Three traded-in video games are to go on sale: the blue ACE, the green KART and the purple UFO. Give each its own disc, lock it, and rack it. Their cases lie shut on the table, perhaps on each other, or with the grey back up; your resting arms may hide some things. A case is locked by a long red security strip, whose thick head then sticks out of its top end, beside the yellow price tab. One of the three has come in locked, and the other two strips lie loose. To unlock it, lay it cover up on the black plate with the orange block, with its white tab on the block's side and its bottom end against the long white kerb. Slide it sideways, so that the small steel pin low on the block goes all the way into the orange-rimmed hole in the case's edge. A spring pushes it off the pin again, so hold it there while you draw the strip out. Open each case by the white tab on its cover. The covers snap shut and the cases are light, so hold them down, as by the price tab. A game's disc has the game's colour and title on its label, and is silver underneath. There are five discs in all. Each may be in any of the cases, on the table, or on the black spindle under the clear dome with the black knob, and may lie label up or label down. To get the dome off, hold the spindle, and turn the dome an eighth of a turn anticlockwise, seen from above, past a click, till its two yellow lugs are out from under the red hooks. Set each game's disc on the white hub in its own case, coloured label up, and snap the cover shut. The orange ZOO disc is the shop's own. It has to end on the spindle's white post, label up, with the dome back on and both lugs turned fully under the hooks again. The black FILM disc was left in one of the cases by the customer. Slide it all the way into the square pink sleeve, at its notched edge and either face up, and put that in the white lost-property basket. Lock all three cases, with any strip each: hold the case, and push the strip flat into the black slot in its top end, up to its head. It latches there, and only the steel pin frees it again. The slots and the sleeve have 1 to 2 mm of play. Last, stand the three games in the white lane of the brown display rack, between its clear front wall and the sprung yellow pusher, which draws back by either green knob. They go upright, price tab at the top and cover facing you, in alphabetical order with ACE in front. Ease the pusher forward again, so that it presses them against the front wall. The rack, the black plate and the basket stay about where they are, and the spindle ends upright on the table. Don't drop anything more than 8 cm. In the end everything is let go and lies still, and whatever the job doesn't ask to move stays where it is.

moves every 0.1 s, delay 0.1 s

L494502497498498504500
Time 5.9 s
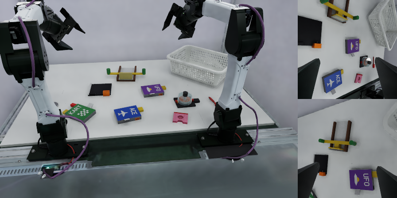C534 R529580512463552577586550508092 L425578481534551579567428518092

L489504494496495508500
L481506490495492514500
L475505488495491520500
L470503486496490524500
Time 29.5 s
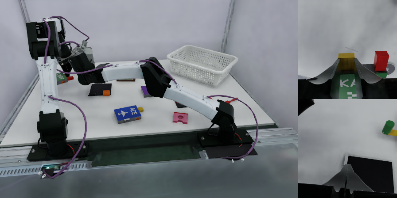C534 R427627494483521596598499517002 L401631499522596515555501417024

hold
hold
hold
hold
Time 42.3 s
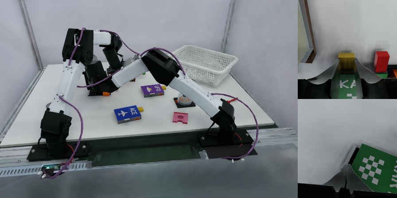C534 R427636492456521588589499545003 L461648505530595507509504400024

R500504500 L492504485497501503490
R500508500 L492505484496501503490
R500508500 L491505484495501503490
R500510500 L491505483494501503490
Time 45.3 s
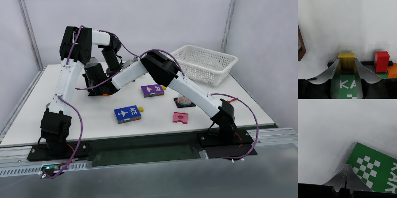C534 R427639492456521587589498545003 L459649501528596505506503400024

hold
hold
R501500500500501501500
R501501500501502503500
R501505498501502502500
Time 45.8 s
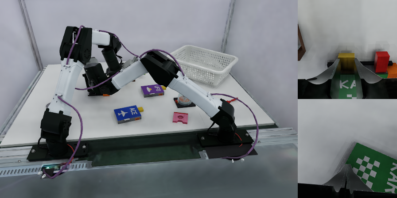C534 R427639492457521588589498545003 L459649501528596505507503400024

R500507497
R500509497
R499511495
R499514494
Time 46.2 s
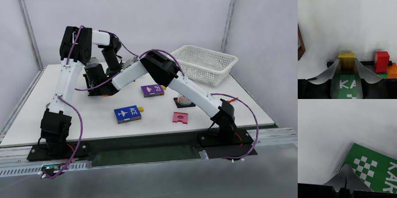C534 R428639492458520589590499543003 L459649501528596505508503400024

R498516493
R498518493
R498519492
R498519492
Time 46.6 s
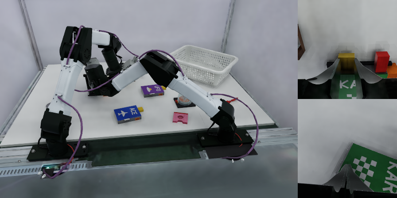C534 R428638492459518589591500542003 L459649501528596505508503400024

R498519492498498498500
R498519492498498498500
R498519493498498497500
R498519493498498497500
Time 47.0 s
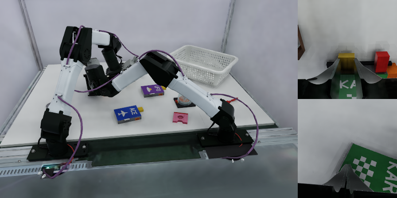C534 R428638492459517590591501541003 L459649501528596505508503400024

R498519493498497497500
R498519493497497496500
R499517494497498496500
R500516494497498496500
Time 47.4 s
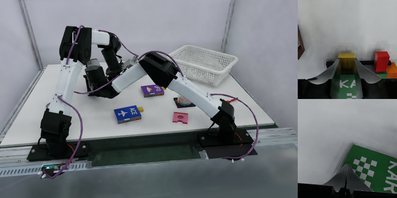C534 R428639492459516590591502541003 L459648501528596505508503400024

R500516495497498496500
R500515495497498496500
R500515495497498496500
R500515495497498496500
R500515495497498496500
R500515495497498496500
R500515495497498496500
R500515495497498496500
R500516495497498496500
R500515495497498496500 L500500501500501500523
R500515495497498496500 L500500501500501500523
R500515495497498496500 L500500501500501500522
R500514496498498496500 L502500509504500499500
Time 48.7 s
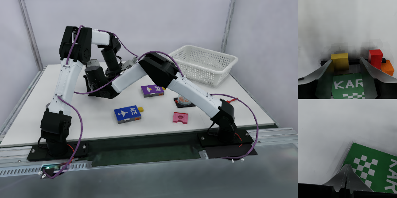C534 R428639492459516590591502541003 L458648499527596501508499400045

R500515496498498496500 L502500510504500499500
R500514496498498496500 L503500510504500499500
R500514496498498496500 L503499510504500499500
R501514496498498496500 L502495508503500499500
R500514496498498496500 L501490505502500500500
R500514496498498496500 L501482505
R500514496498498496500 L501474504
R501514496497498495500 L501467501502499500500
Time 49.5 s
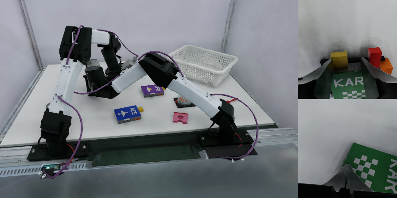C534 R428639492459516590591502541003 L458647498527596501507499400046

R501515496497498495500 L501464499502499501500
R501514496497498495500 L503464490503498504494
R501514496498498495500 L507463485505497507494
R500513496498498496500 L511472483507498507492
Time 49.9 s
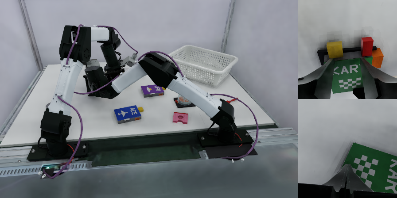C534 R428639492459516590591502541003 L457642496524597498508495400043

R500513497498498496500 L512479484507499505500
R501513496498498496500 L510486491508499503500
R501513496498498496500 L507491499508498501500
R501513496498498496500 L506491507510498500500
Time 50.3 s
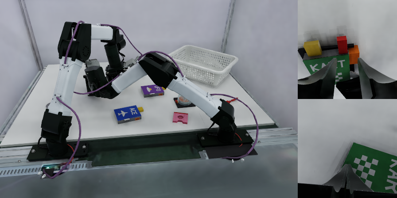C534 R428639492459516590591502541003 L458640486516599494508493401037

R501514496498498495500 L508490510510499499500
R501514496498498495500 L509488512511500498500
R501514496498498495500 L510489512510500497500
R501514496498498495500 L509490510510500497500
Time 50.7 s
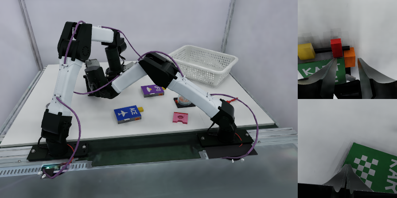C534 R428639492459516590591502541003 L458643484513599494509492401037

R501514496498498495500 L509490511510500497500
R501514496498498495500 L509488512510500497500
R501514496498498495500 L510485514510500497500
R501514496498498496500 L510485514510500497500
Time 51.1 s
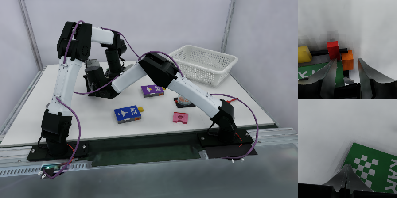C534 R428639492459516590591502541003 L458644483513599494509492401037

R501514496498498496500 L510485514510500497500
R501514496498498495500 L510485513509500497500
R501514496497498495500 L509485513509500497500
R501514496497498495500 L508486512508500497500
R501514496498498496500 L505489509506500498500
